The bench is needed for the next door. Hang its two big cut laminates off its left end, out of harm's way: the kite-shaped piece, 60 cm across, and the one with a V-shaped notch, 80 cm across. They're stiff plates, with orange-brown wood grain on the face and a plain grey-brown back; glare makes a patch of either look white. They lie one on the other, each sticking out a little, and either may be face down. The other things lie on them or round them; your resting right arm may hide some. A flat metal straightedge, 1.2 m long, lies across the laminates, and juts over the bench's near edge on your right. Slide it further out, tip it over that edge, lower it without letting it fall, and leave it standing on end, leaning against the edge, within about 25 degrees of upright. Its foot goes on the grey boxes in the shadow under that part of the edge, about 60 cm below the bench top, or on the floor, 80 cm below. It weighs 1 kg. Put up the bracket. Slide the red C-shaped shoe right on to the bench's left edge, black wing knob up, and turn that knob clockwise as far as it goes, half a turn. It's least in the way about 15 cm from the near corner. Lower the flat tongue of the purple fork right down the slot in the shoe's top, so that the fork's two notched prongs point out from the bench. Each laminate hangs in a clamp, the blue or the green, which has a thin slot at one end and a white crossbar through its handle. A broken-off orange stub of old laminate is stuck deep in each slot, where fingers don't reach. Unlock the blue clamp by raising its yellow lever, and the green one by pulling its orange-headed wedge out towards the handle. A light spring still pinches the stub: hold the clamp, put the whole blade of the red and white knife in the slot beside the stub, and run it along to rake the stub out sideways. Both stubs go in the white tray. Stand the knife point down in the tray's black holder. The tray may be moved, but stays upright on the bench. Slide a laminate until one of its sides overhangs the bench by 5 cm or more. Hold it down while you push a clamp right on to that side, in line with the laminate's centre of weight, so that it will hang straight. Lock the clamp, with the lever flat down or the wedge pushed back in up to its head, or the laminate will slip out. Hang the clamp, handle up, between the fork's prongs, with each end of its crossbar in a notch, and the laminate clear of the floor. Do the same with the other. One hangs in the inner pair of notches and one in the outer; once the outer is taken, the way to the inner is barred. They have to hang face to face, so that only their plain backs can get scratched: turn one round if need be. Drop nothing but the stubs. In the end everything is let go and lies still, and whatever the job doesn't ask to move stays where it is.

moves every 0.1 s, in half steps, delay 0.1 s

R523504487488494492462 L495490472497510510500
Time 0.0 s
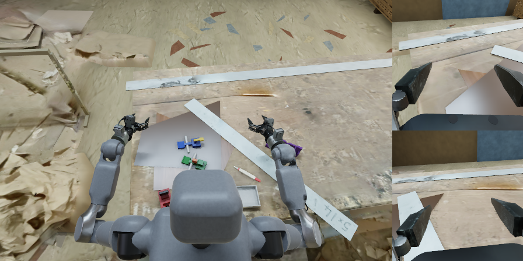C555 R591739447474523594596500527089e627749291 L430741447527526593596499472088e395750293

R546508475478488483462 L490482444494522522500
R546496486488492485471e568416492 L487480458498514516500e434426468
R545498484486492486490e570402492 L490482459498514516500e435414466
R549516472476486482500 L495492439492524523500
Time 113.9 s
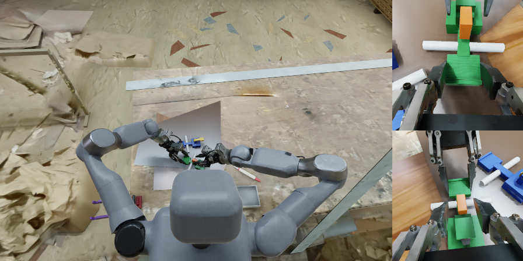C555 R505770389430566526534499594040e632681333 L497780394568570476467500406046e411671351

R493514503e497516508
R493514503e496516506
R495516504
R497510503
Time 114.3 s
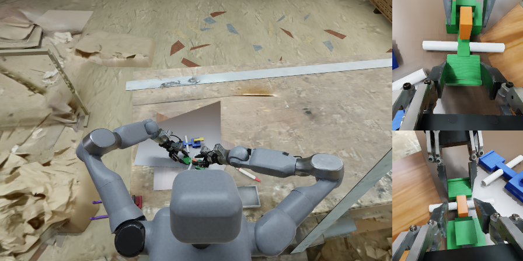C555 R503772390430566526534499594040e631683334 L497780394568570476467500406046e411671351

R499504503500500500460
R501502502500500500460
R500500500500500500471
R500500500500500500487
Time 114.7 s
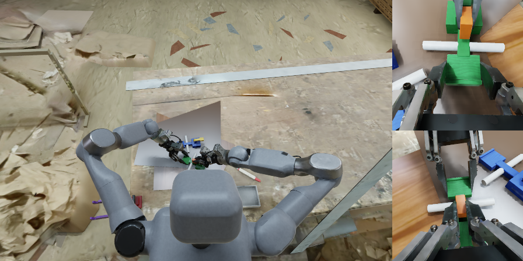C555 R503773390430567526534499594014e630684335 L497780394568570476467500406046e411671351

R500500500500500500487
R500500500500500500487
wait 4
R491500504
R483500507
R484500504
R484500504 L503500497
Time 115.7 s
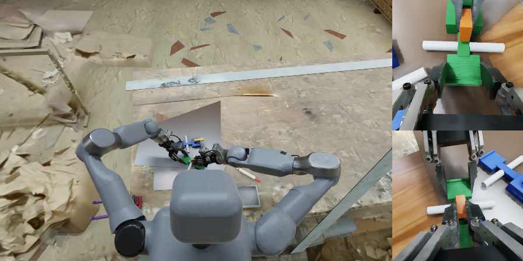C555 R502773391430567526534499594014e629684337 L496780395567570476467500406046e411671350

R484500504
R483500505
R488500503
R490504502
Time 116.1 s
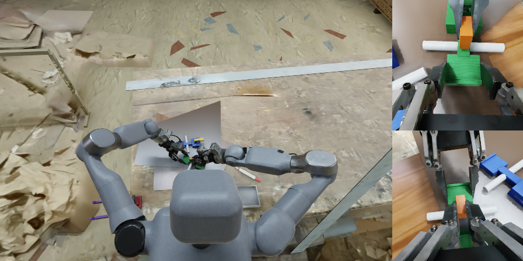C555 R499773392430567526534499594014e627684339 L496780395567570476467500406046e411671350

R488506503
R488508503
R494508500498500501527
R499508498498500501527
